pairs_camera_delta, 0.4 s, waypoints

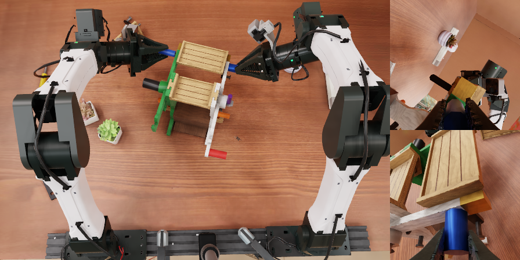R 113 -153 810, -89 17 43, 23 -65 73, 19. L -80 -198 827, 94 -11 31, 14 -72 -68, 15. Camera 880, -1 -30 -95

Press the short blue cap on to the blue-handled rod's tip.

R: position x=+0 y=+1 z=+0 rotation rx=+0.4 ry=+0.1 rz=-0.1 grip=+17 | L: position x=+0 y=+1 z=+2 rotation rx=+0.1 ry=+0.4 rz=+0.0 grip=+19
